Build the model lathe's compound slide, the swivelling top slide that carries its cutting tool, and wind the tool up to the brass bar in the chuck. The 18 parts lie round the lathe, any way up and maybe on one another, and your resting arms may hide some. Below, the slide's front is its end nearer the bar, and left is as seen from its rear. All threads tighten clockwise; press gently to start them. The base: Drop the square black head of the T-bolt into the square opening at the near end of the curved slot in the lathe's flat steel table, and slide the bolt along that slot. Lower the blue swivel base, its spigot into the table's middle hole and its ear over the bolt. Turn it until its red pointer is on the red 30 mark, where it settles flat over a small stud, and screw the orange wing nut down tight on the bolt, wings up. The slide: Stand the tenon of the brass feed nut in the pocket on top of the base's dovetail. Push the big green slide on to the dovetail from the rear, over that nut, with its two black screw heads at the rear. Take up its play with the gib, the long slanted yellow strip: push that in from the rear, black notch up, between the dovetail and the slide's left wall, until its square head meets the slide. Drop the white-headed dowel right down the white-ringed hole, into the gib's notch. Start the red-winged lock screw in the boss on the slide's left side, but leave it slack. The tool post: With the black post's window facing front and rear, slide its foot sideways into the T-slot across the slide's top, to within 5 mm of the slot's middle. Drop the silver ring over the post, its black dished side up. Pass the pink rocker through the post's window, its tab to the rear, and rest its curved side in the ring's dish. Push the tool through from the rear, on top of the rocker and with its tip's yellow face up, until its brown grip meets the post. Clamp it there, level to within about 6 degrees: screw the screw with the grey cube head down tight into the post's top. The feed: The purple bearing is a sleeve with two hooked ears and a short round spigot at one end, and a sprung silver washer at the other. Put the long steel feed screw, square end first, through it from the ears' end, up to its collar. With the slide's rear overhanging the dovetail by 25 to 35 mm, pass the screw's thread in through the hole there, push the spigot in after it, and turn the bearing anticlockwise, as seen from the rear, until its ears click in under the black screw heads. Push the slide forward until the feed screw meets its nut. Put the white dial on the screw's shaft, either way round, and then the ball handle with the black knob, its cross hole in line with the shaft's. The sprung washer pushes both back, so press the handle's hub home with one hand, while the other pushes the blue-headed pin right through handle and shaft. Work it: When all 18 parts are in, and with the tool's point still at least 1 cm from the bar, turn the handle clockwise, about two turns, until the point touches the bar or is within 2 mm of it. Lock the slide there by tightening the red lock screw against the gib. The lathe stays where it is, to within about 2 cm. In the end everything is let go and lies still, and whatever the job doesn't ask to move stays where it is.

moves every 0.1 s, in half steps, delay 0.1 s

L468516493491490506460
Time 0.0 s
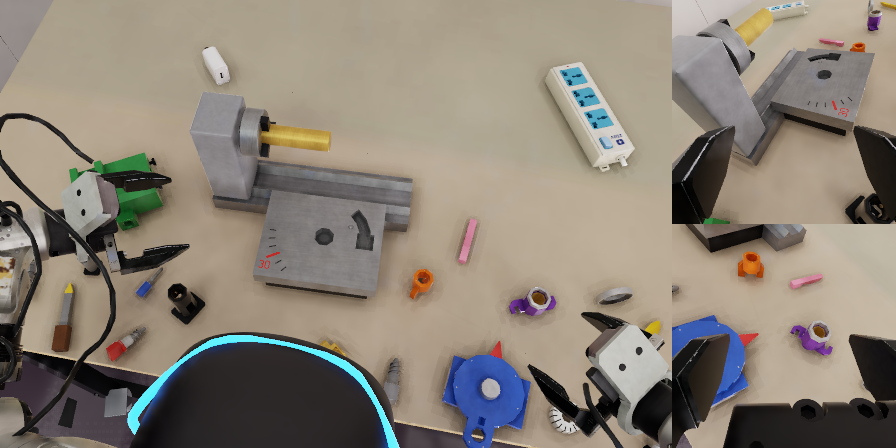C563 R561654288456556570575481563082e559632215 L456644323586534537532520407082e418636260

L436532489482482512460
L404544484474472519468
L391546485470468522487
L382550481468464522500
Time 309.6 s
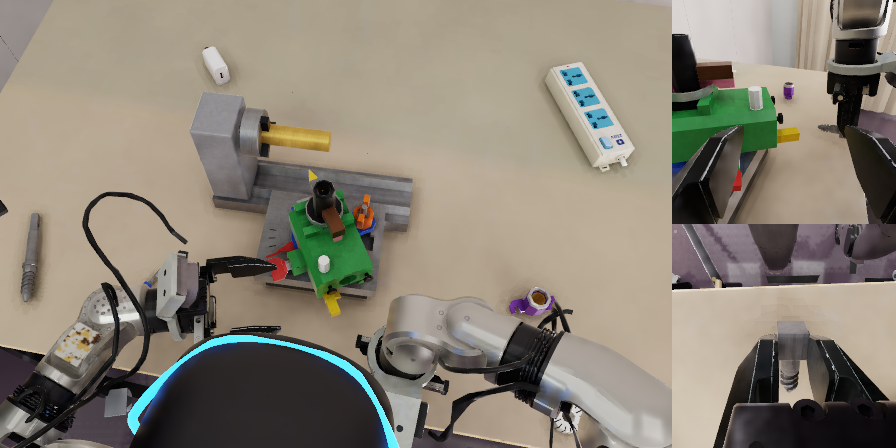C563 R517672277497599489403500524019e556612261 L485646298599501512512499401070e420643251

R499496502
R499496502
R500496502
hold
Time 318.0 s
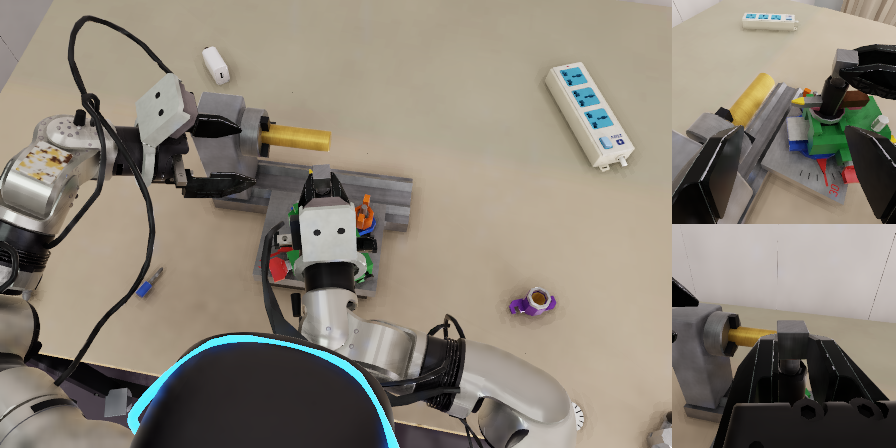C563 R496629328498501600600499502019e540630266 L477629333587543526529499404070e423619280

R508494500505534497490e452522505
R509492502505518497490e477516497
R506492501503504497490
R504492501
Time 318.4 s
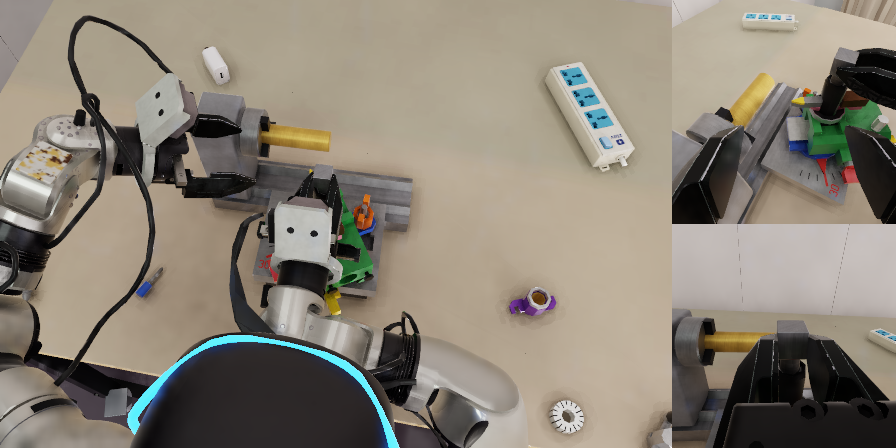C563 R497630328517500599598497483019e532633268 L477629333587543526529499404070e423619280

R502492500
R500492498
R500492498
R500494500
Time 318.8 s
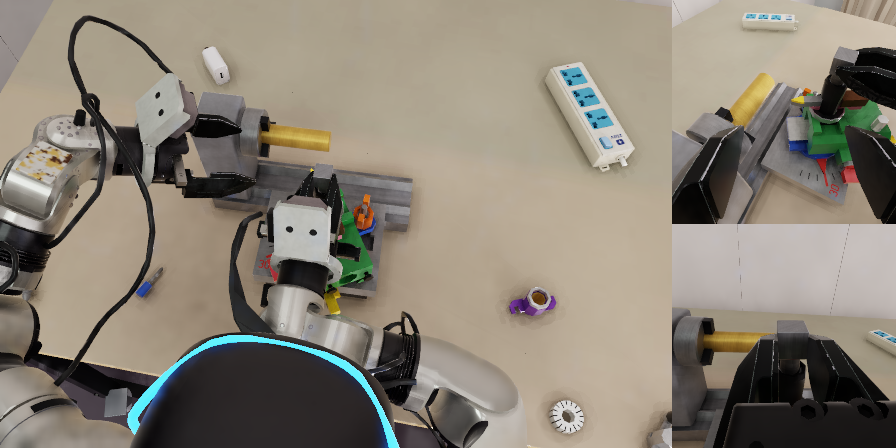C563 R497629328517500599598497483019e532633268 L477629333587543526529499404070e423619280

R500494500
R500494500
R502494500
R502496500
R500496500
R500496500
R500496500
R500496500
R500496500
R500496500
hold
R500496500502500500522
R500496500502500500522
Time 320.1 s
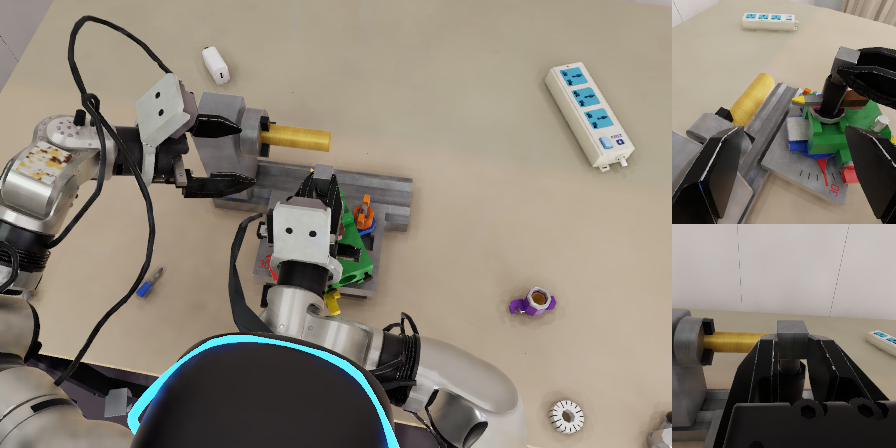C563 R497629328518499598598497482020e532633268 L477629333587543526529499404070e423619280

R498504500498500500518
R496522501491498498500
R498522500491500498500
R498518500493500498500
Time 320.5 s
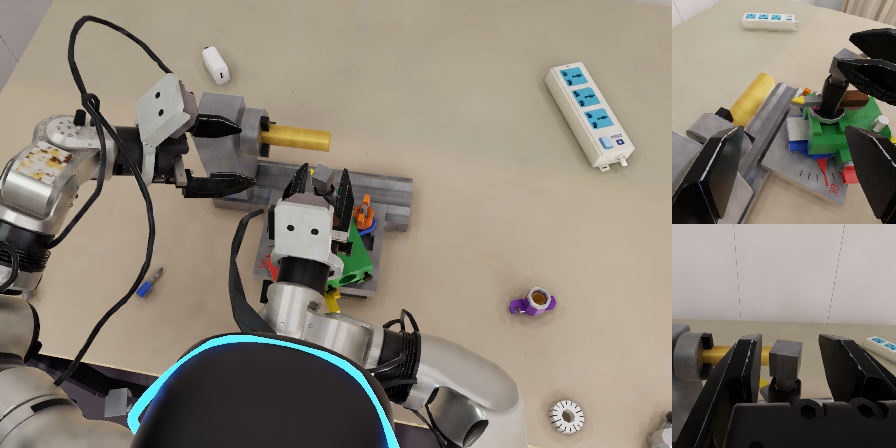C563 R498627328519497598598498481039e532633268 L477629333587543526529499404070e423619280

R500512498
R493506471498498499500
R488502443498496500500
R489476447500474500500
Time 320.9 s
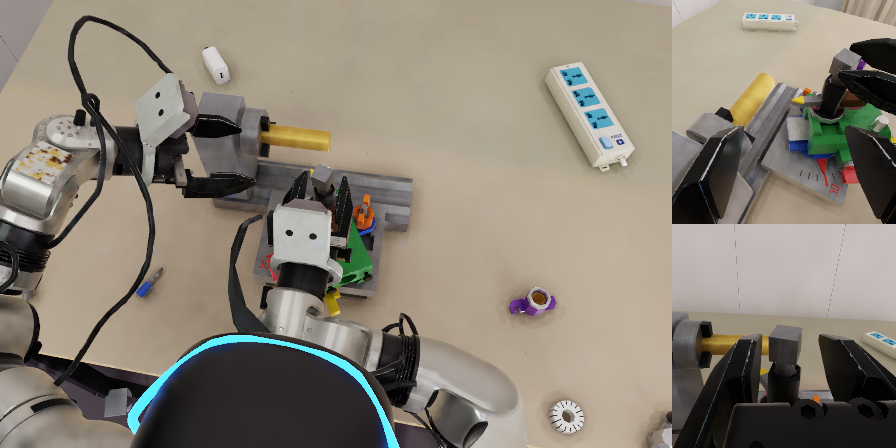C563 R497629325518499598598497482039e533633267 L477629333587543526529499404070e423619280

R494452466500452500500e563492479
R500438490498434500500e592472470
R494432501499424504500
R500448508499422502500
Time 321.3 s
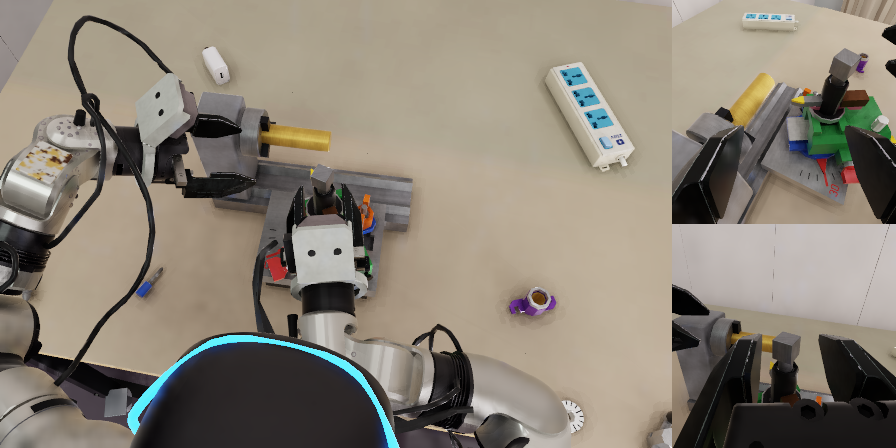C563 R497623321491501600599495509039e543631263 L477629333587543526529499404070e423619280

R494462508498420507500
R496472509498420509500
R501480512498422507500
R508490515499422506500
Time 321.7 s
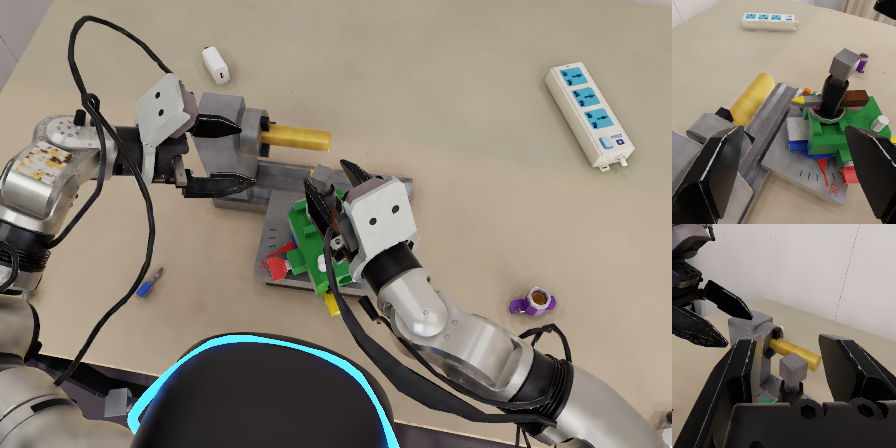C563 R496619322446504584584496555039e556623256 L477629333587543526529499404070e423619280

R512498516499424504500
R518512516501426504500
R520524516502426501500
R522542515502434500500
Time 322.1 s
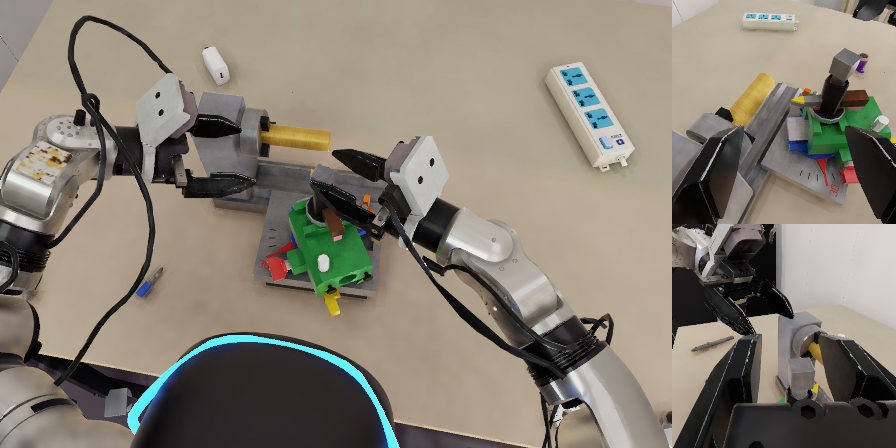C563 R496621323412503548548502588039e554621259 L477629333587543526529499404070e423619280

R526548514500442498500
R527536510500468498500
R527520508501492496500
R523504503
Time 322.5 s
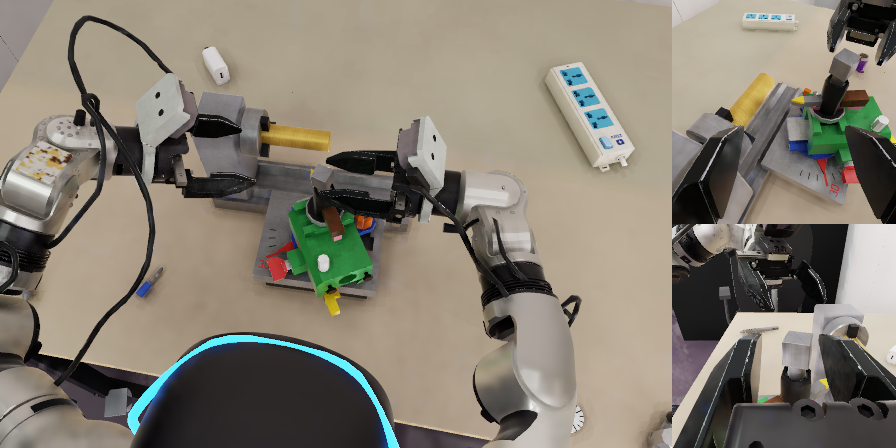C563 R497628325402503518518503598039e540621271 L477629333587543526529499404070e423619280

R506496501
R502496501
R502496501
R503496503
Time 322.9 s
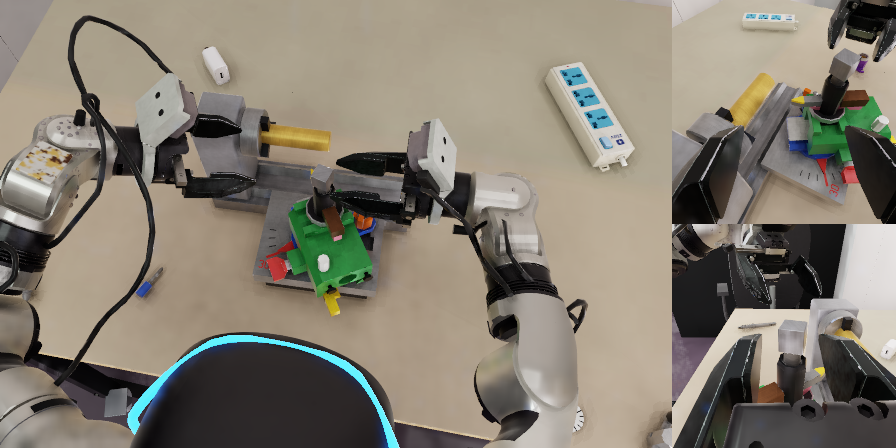C563 R499628325402504518518502598039e541621271 L477629333587543526529499404070e423619280

R500494502
R500496502
hold
hold
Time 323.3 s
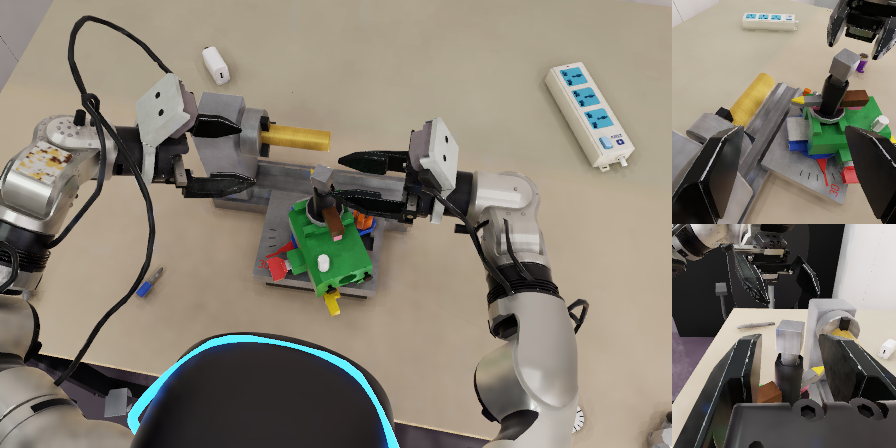C563 R499628325402504519519501598039e541621271 L477629333587543526529499404070e423619280

hold
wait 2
R490500502498516500500
R483502506499532502500
R472502503499538502500
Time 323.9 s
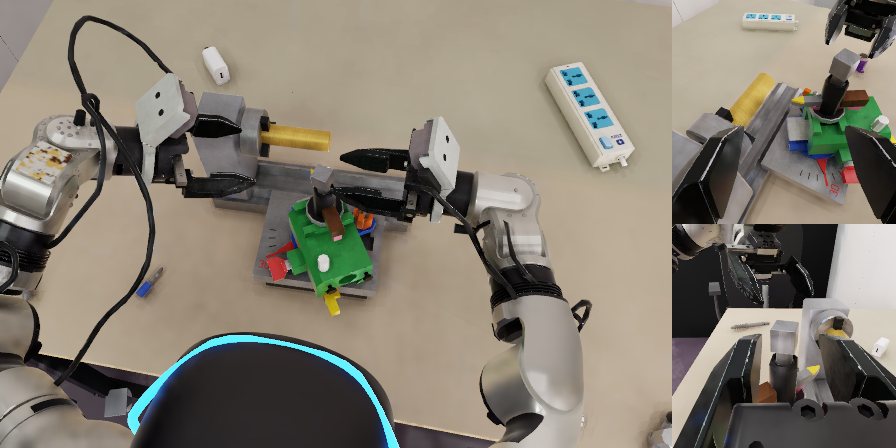C563 R499628326403505525525501597039e543621269 L477629333587543526529499404070e423619280

R460500503501536504500
R463496509500526502500
R465498510500514502500
R480500509500506500477
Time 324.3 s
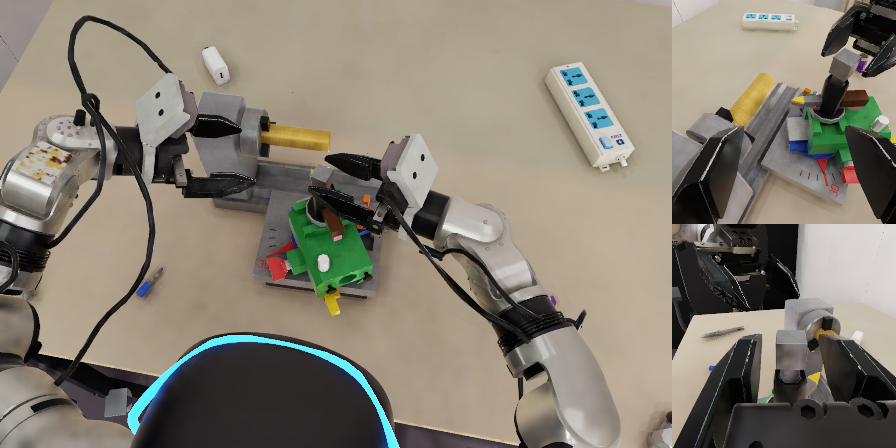C563 R493628327410504543543501590039e549625263 L477629333587543526529499404070e423619280

R493500506500504500477
R503500503500502500486
hold
hold
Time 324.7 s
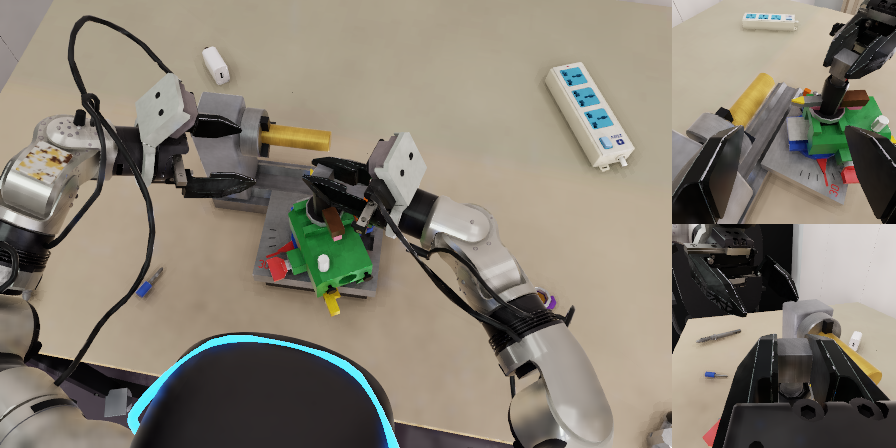C563 R492629328410503544544502590019e548625264 L477629333587543526529499404070e423619280

hold
R501498504502526500500
R501500506502550500500
R500500502502568500500
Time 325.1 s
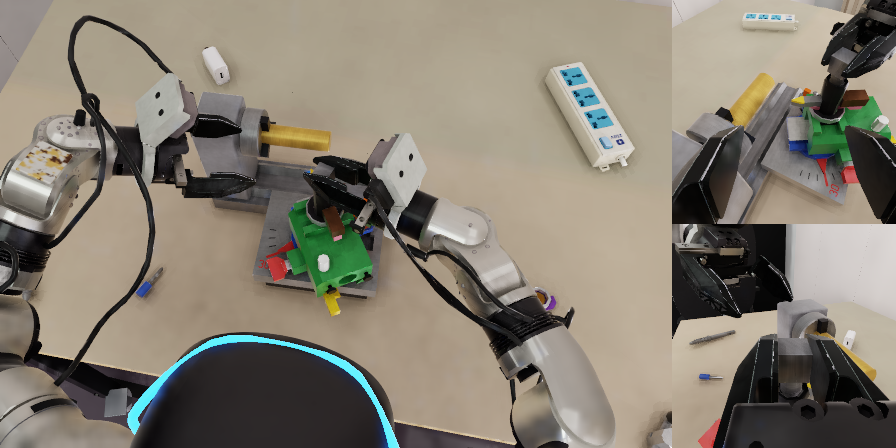C563 R492629329417503556556502583019e549626262 L477629333587543526529499404070e423619280

R503498503500574500500
R505500503500576498500
R506500501501578498500
R508502500501578498500e448544514
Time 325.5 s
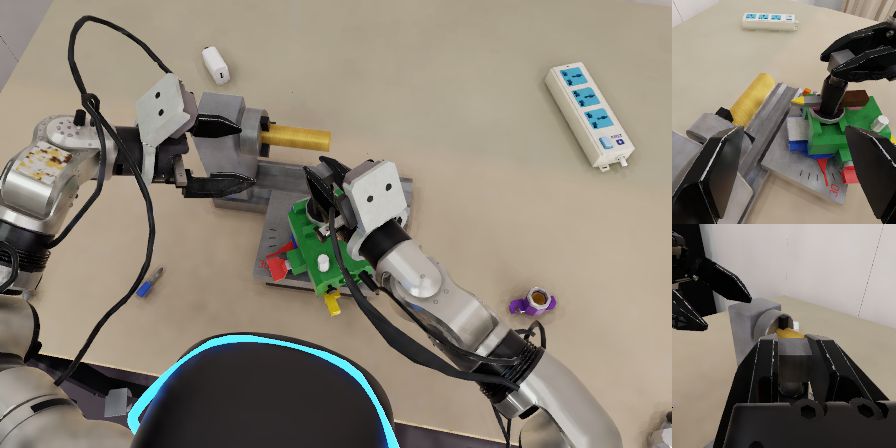C563 R493629331446504584584501554019e549630260 L477629333587543526529499404070e423619280

R512500499503580497500e429546521
R514500499501580498500
R516502496501580496500
R514500497503570497500
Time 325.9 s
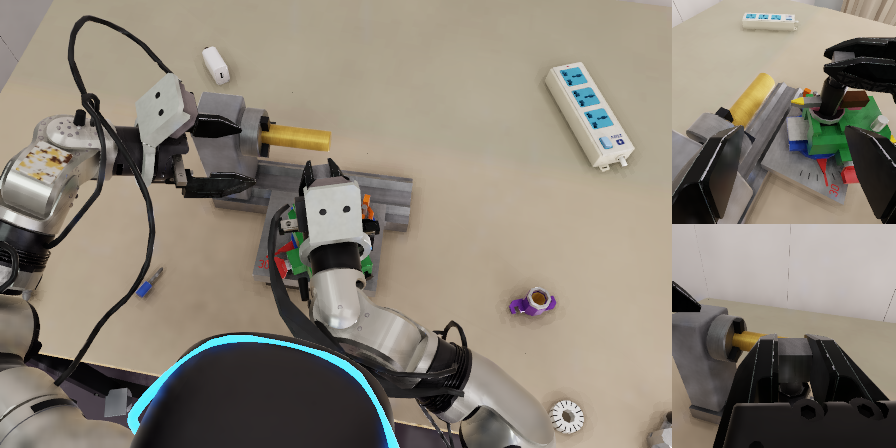C563 R496629332499504600600500501019e536636264 L477629333587543526529499404070e423619280

R511500495503560495500
R507500496503534495500
R505498497503516495500
hold
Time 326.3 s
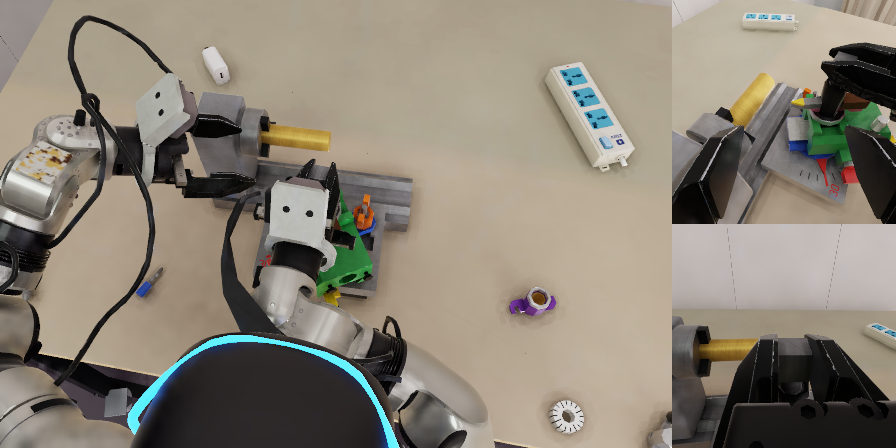C563 R497629331522504597597499478019e526638266 L477629333587543526529499404070e423619280

hold
hold
hold
hold
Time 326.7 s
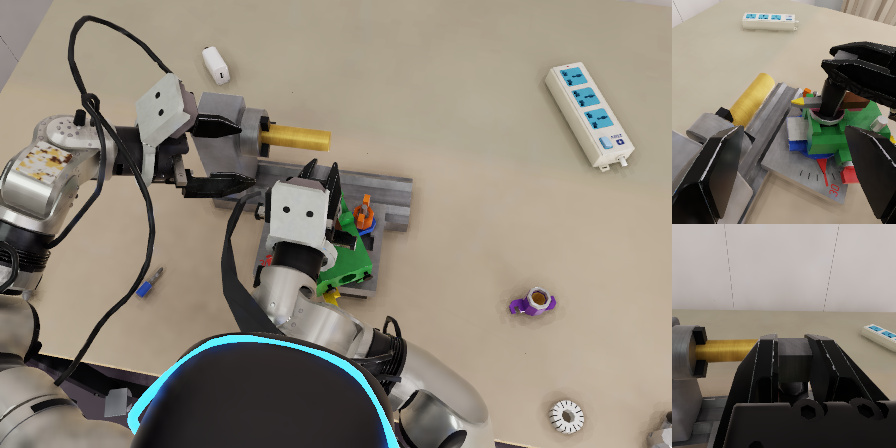C563 R497629331524503597597498477019e526638266 L477629333587543526529499404070e423619280

hold
hold
hold
R496500501500482502520
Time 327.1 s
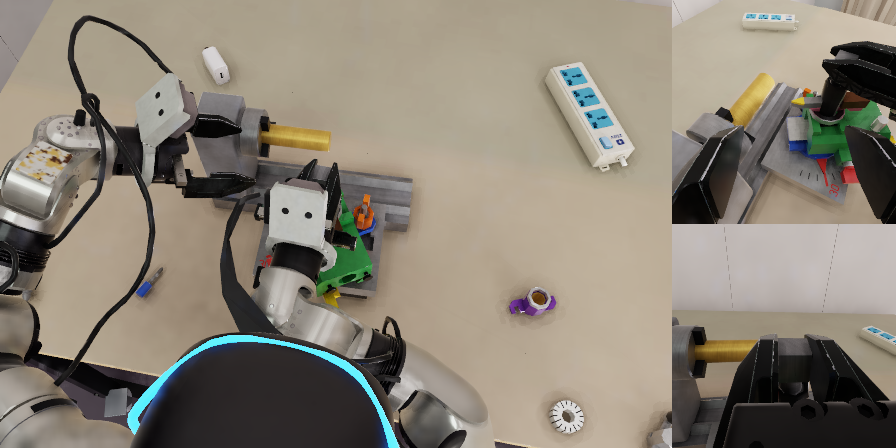C563 R497629331524502597597498476019e527637266 L477629333587543526529499404070e423619280

R494500501500466502520
R488502501497450503512
R479506497495446503500
R476504495495436505500
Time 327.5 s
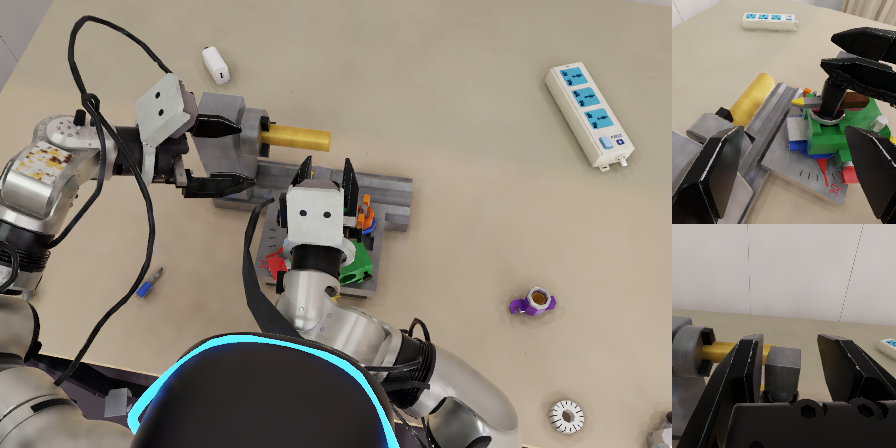C563 R497628332502501600600496498037e536636264 L477629333587543526529499404070e423619280

R480504494495428505500
R480502493495414505500
R477500489494402508500
R481498490494398508500
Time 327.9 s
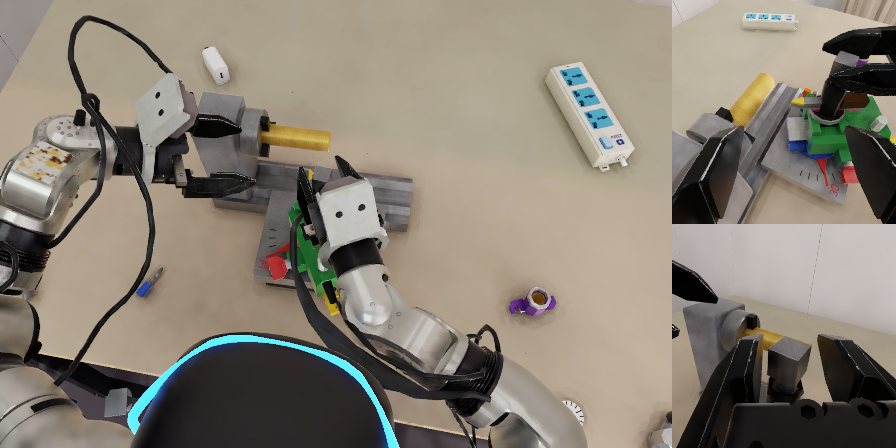C563 R494629331462503593592495538037e546633260 L477629333587543526529499404070e423619280

R487494491494400508500
R493488489496404509500e485478530
R502490491496408507500e456476550
R509492494498426507500
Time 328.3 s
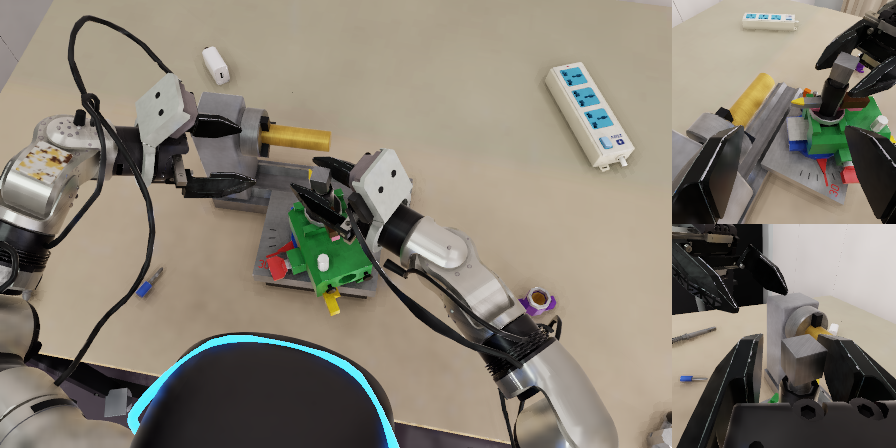C563 R489630328415505553553500585037e548628262 L477629333587543526529499404070e423619280

R518496498499444504500
R520498499497472505500
R519496502497490505500
R516494500499500502479
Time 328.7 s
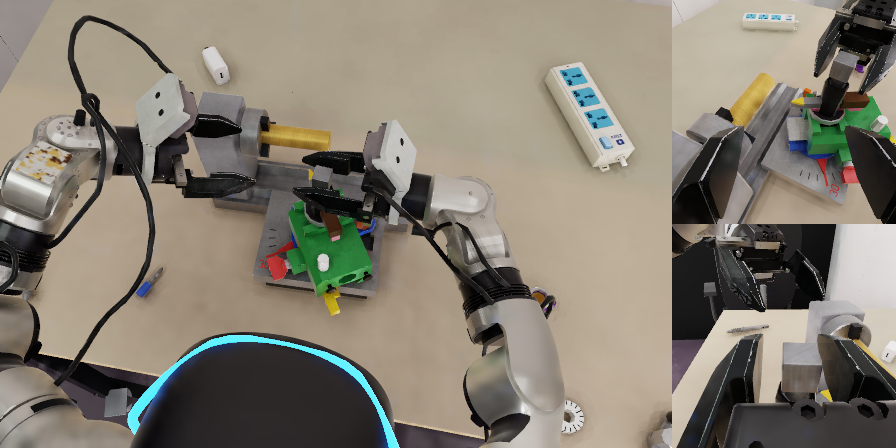C563 R489630327403505524524502597037e539624270 L477629333587543526529499404070e423619280

R508490500501500504479
R504488501501500504487
R502490501
R502490501
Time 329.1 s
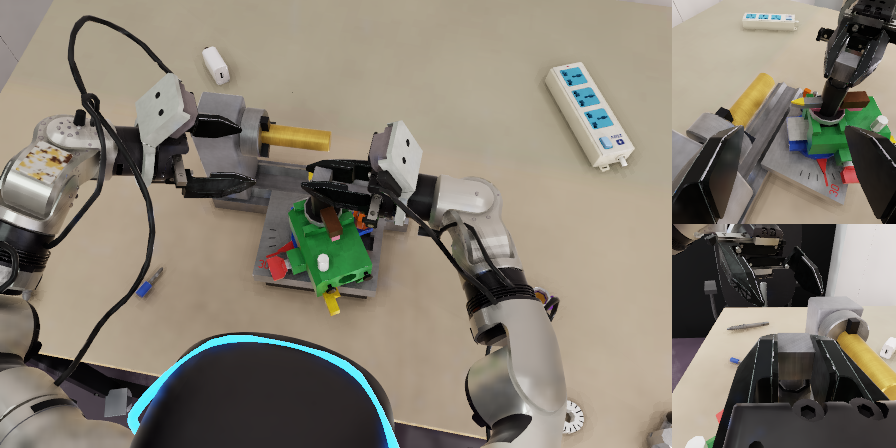C563 R490630327403506523524502597019e540624270 L477629333587543526529499404070e423619280

R502490501
R503492503501524504500
R504492507502548501500
R499492504504566501500
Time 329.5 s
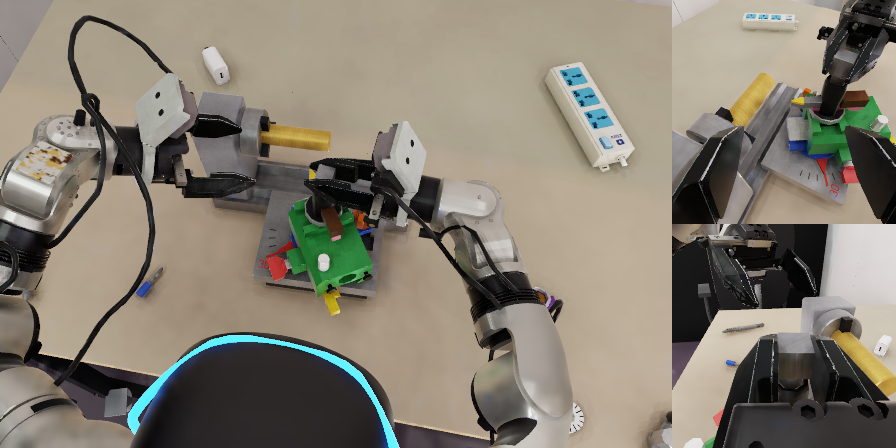C563 R492630328405504531531503595019e542625268 L477629333587543526529499404070e423619280

R498494507502574500500
R499494506504578499500
R501494506504578499500
R505494505503578497500
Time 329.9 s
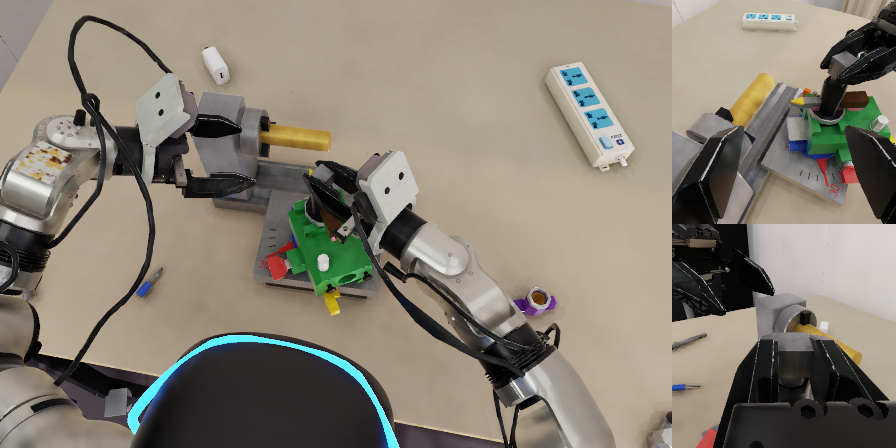C563 R492630330428504569569502572019e549631259 L477629333587543526529499404070e423619280

R509496504505578497500
R511496502505578497500e443542510
R515496501505580497500e426542516
R518496500505582495500
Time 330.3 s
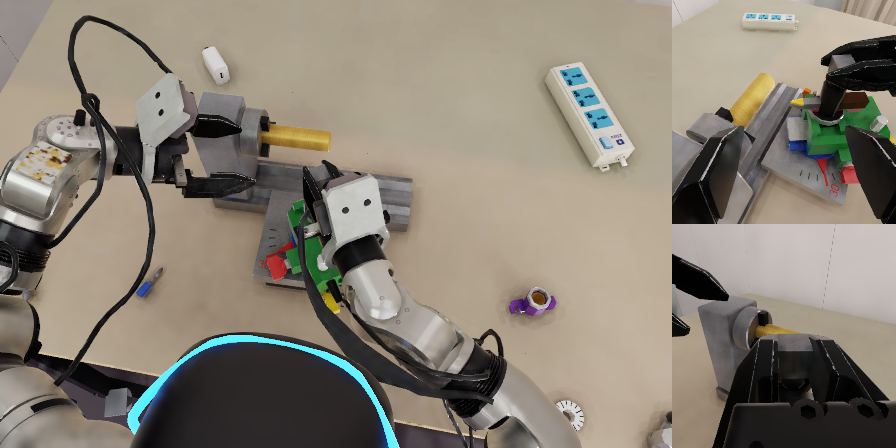C563 R494630331468505595595501532019e543636260 L477629333587543526529499404070e423619280

R518496498505580495500
R516494498505570495500
R516494496505562495500
R512494497507538494500
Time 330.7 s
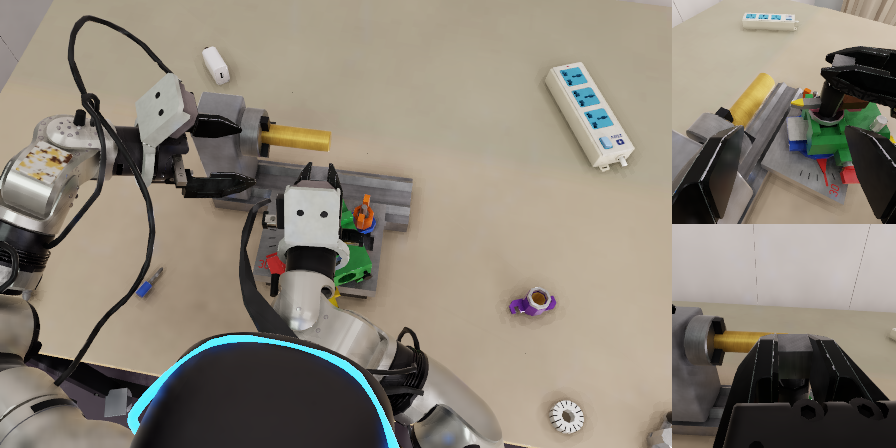C563 R496630331516505599599500484019e528640263 L477629333587543526529499404070e423619280

R507494496507518494500
R503492497505504497500
R501494498503502497500
R501494498
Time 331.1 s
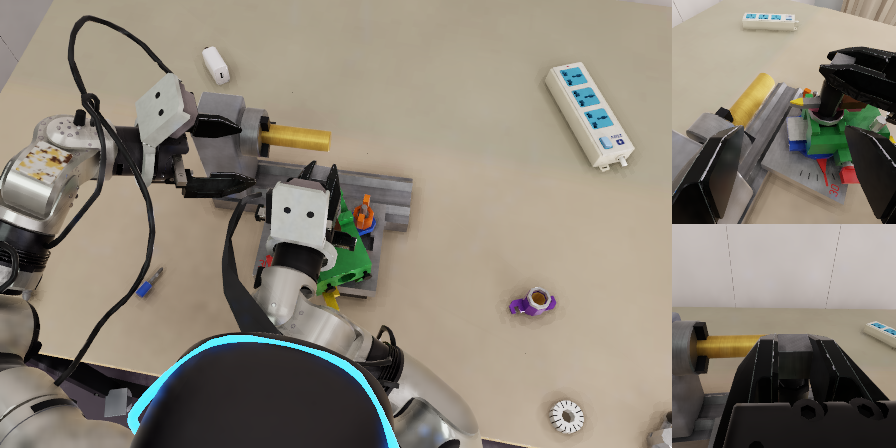C563 R497630332522504597597499478019e524640264 L477629333587543526529499404070e423619280

R501494498
R501494498
R501494498
R500496498
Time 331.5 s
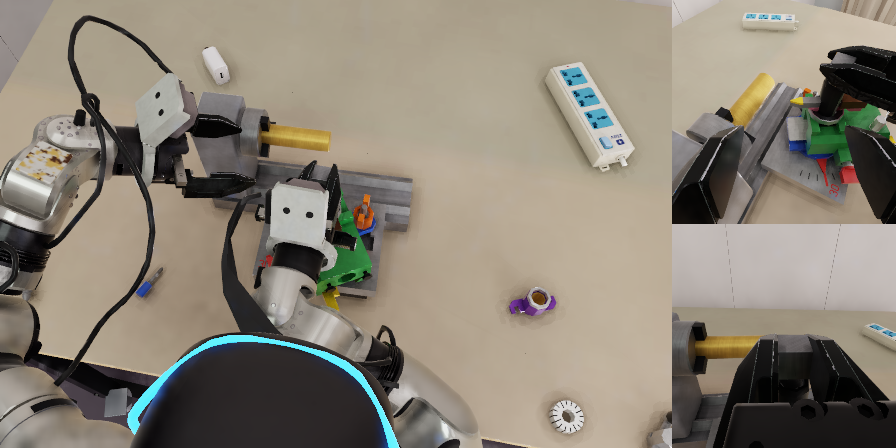C563 R497630331523503597597498477019e524640264 L477629333587543526529499404070e423619280

R500496498
hold
hold
hold
R498496500502484500520
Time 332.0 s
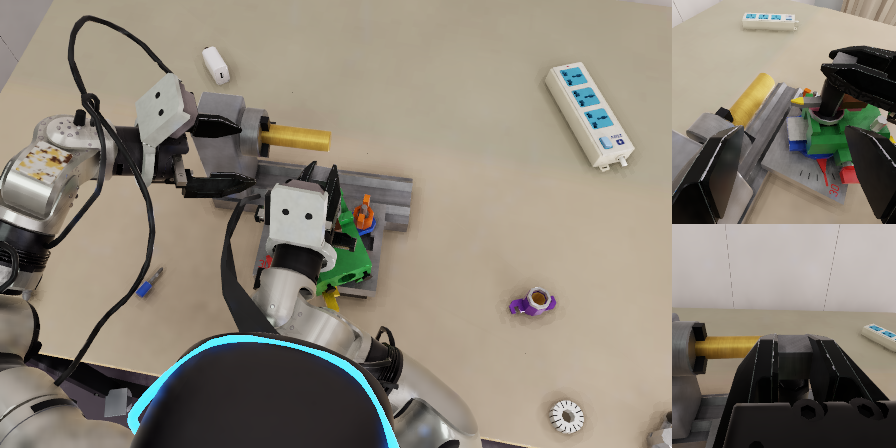C563 R497630331523503597597498477019e525640264 L477629333587543526529499404070e423619280

R494496501502466500520
R488508501496450501512
R479518499490446502500
R479516497490436502500
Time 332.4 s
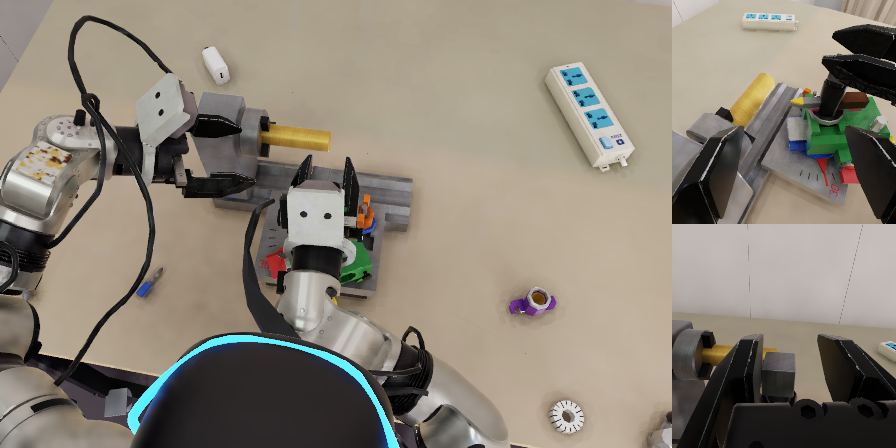C563 R498627332507498600600497493037e532640263 L477629333587543526529499404070e423619280

R479514497490428502500
R480514494491414504500
R477512491489404507500
R485510489489400507500
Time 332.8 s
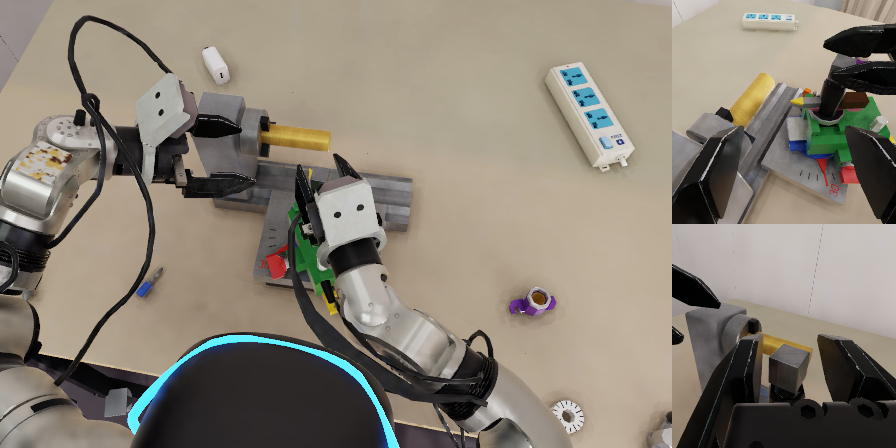C563 R494628331462501593592495538037e544636260 L477629333587543526529499404070e423619280

R489508490491398506500
R496502491491402506500
R506502492491408506500
R513504493491428506500
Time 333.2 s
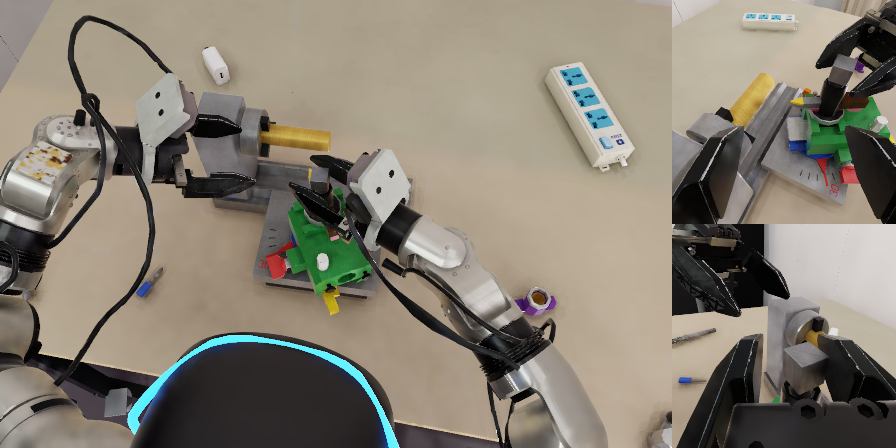C563 R489629328415505553553496585037e547629262 L477629333587543526529499404070e423619280

R518506496491446506500
R520506499491472506500
R519502504493490506500
R519498504496500507479
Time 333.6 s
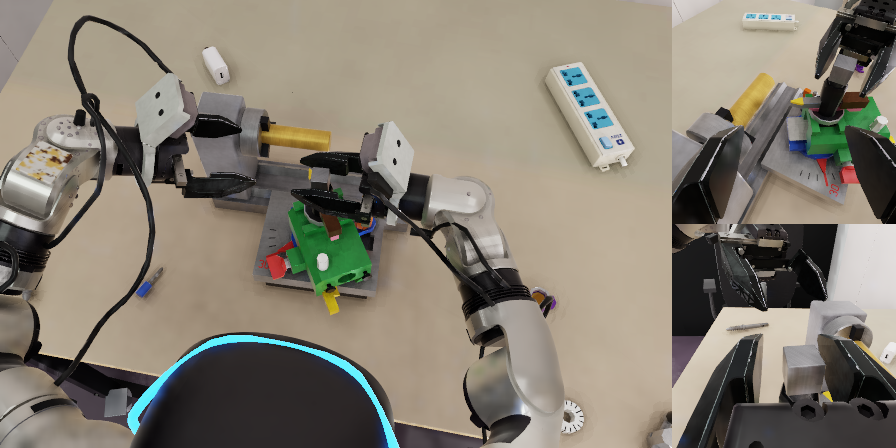C563 R489630327403506523523500597037e539624270 L477629333587543526529499404070e423619280

R511492502498502507479
R509490502498502507487
R506490501498500507500
R504494501496500507500
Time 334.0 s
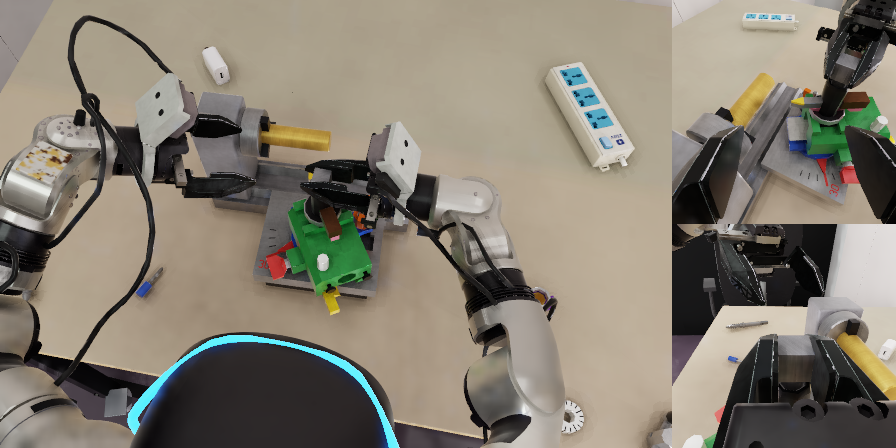C563 R490630327403506524524500597019e539624270 L477629333587543526529499404070e423619280

R504494501
R502494501500500502482
R502496500500500502482
R502496500500500500482
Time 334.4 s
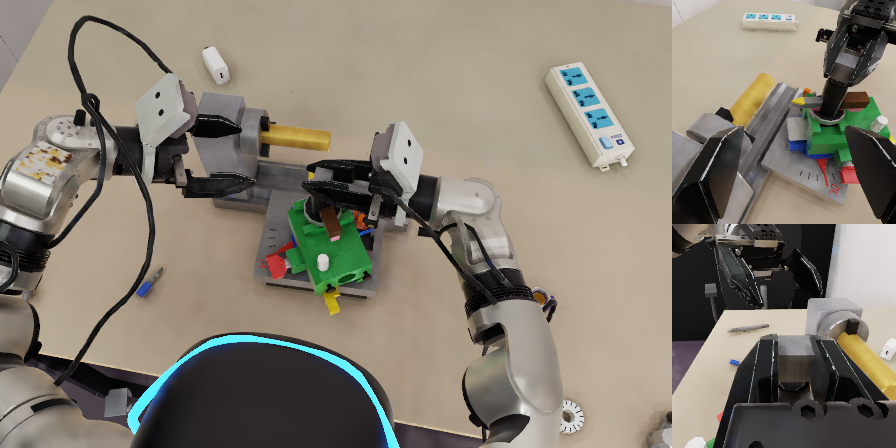C563 R491630327403504524524503597019e539624270 L477629333587543526529499404070e423619280

R502496500
R502496500
R503496503502522501490
R504496507502544501490
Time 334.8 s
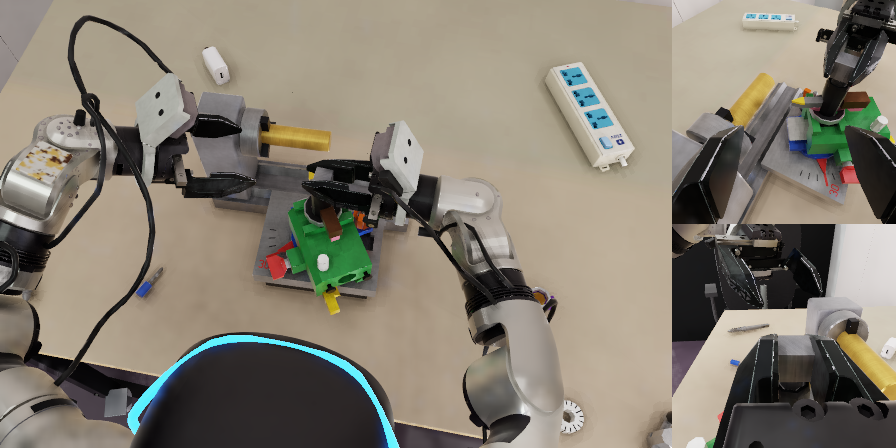C563 R491630327403504525525503597019e540625269 L477629333587543526529499404070e423619280

R501496506504562499490
R502498508501570498490
R504498507501574498490e520542454
R506498507503574497490e498544467
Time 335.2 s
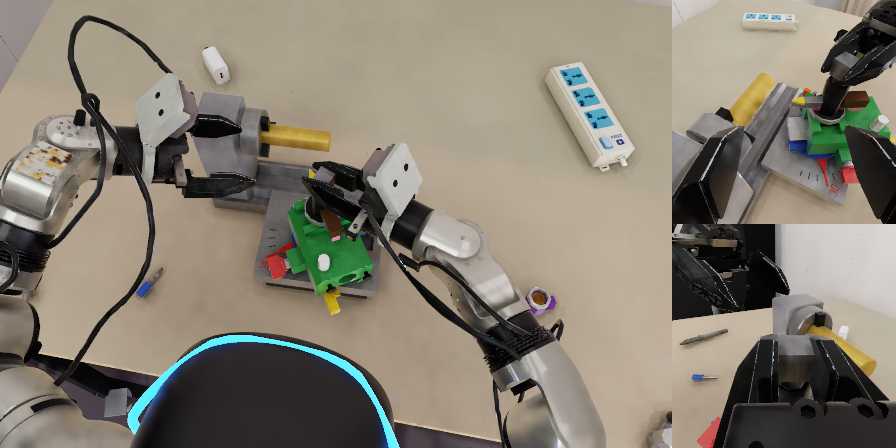C563 R492630329418504558558502582019e548630261 L477629333587543526529499404070e423619280

R508496506503564497490
R505498505503556495490
R502498501503534497490
R502496500505516497490
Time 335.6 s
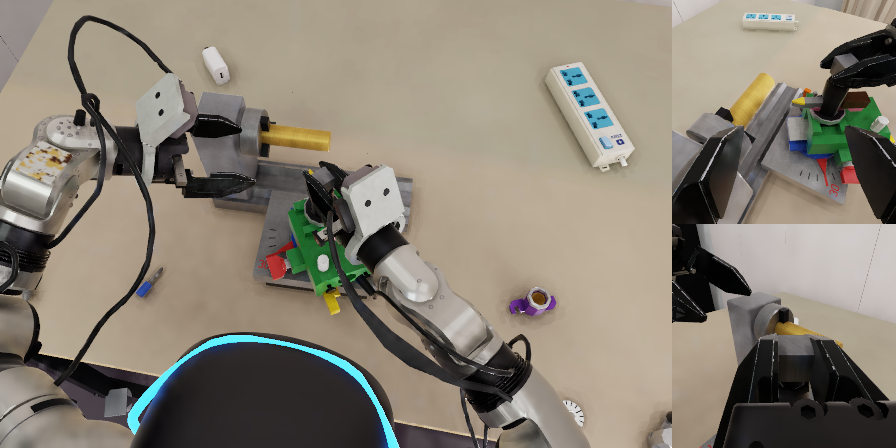C563 R493630330444505583583502556019e547636257 L477629333587543526529499404070e423619280

R500496498506504499490
hold
hold
hold
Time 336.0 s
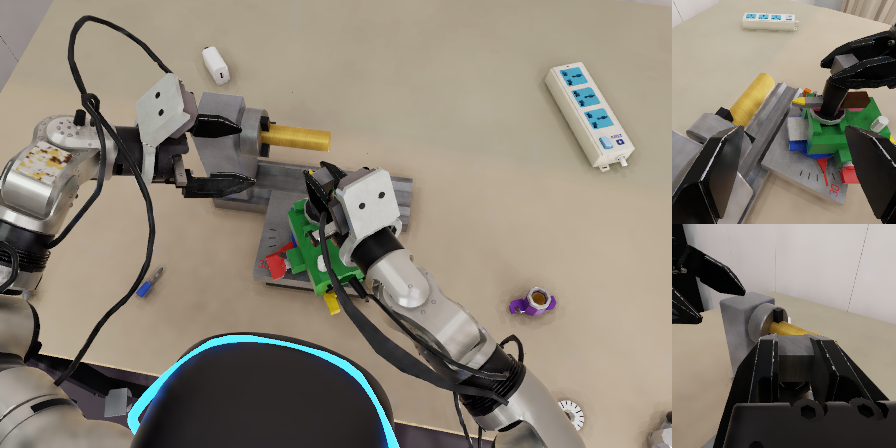C563 R493630331447505585585501553019e547636257 L477629333587543526529499404070e423619280

hold
R502498501502524500490
R507498502502546500490
R511498504501564498490
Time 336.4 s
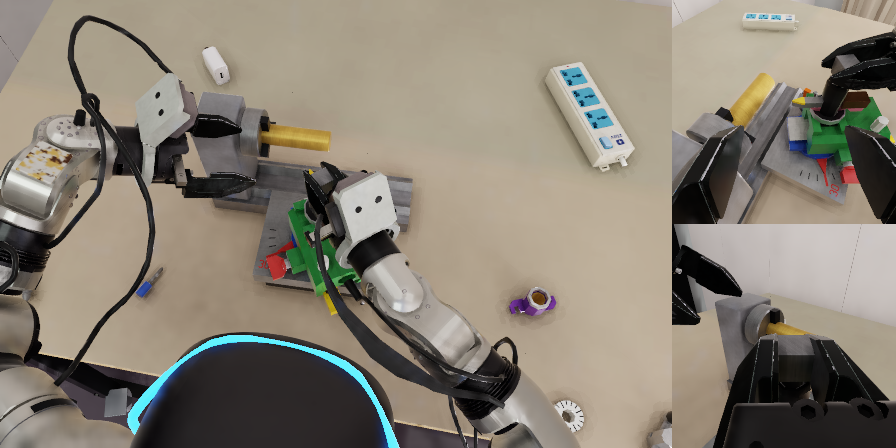C563 R493630331454504589589500546019e545638257 L477629333587543526529499404070e423619280

R511498502501570498490
R513498501503572497490
R512498499503574495490
R510498498502564493490
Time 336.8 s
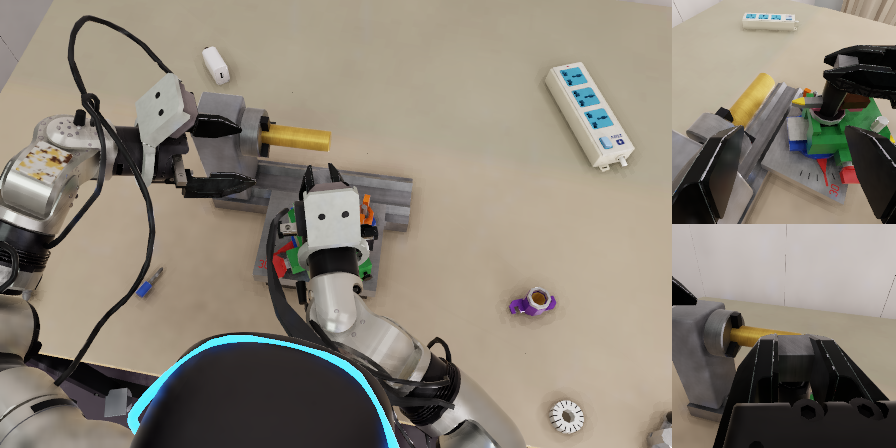C563 R496631331494504600600501506019e534642260 L477629333587543526529499404070e423619280

R510498498502556493490
R506496499502532493490
R502496500502516493490
R500494498502506493490
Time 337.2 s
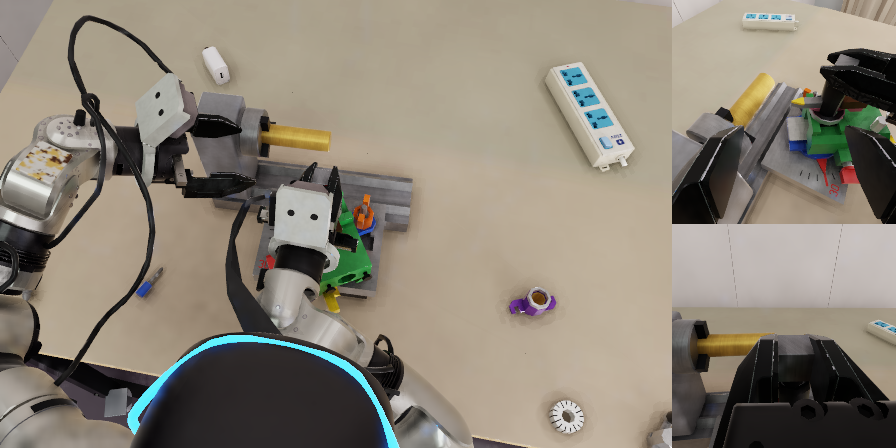C563 R497631331521504598598501478019e523642262 L477629333587543526529499404070e423619280

R500496498502504493490
R500494498502504493490
R500494498502502493490
R500496498503502495490
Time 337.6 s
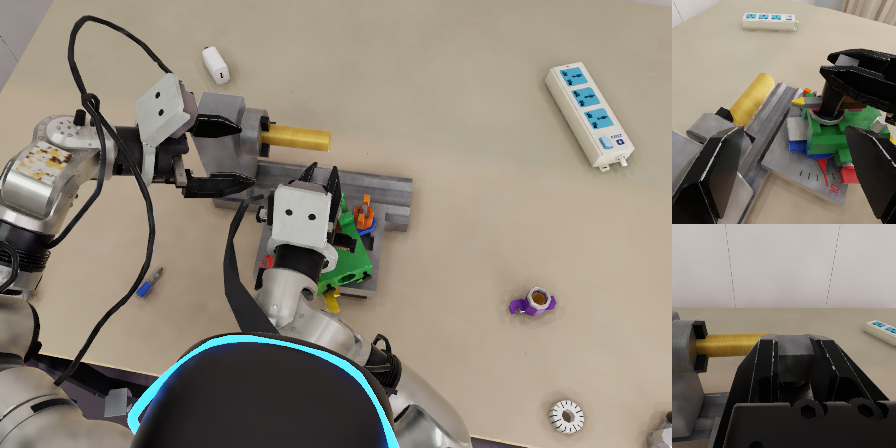C563 R497631331523504597597500477019e522642262 L477629333587543526529499404070e423619280

R500496498
R500496498
hold
hold
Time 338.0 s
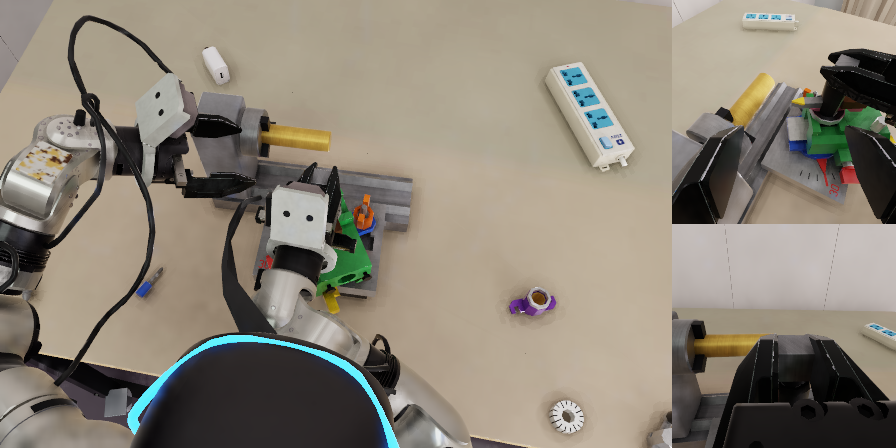C563 R497631331523503597597498477019e523642262 L477629333587543526529499404070e423619280

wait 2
R496496501500482500520
R494496501500466500520
R487498499499450504516
R479514499491444504500
